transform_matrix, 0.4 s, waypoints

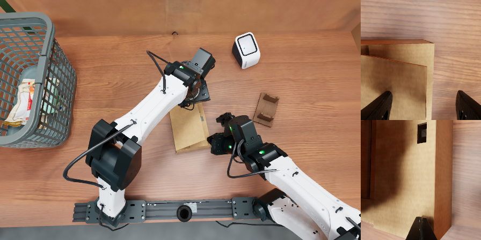R 230 -81 71, 35 52 -78, 13 -85 -51, 0. L 373 -32 122, 21 -20 -96, 16 -96 24, 54. Camera 60 30 793, 33 -1 -95, -3 -100 0
right matrix: 0.927 0.132 0.352 0.230 -0.076 -0.852 0.518 -0.081 0.368 -0.507 -0.779 0.071; gripper: 0.000
left matrix: 0.966 0.155 0.208 0.373 0.198 -0.959 -0.204 -0.032 0.168 0.239 -0.957 0.122; gripper: 0.054

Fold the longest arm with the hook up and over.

right matrix: 0.929 0.128 0.347 0.231 -0.073 -0.856 0.512 -0.079 0.362 -0.501 -0.786 0.072
left matrix: 0.968 0.147 0.203 0.372 0.186 -0.964 -0.189 -0.032 0.168 0.221 -0.961 0.133; gripper: 0.055
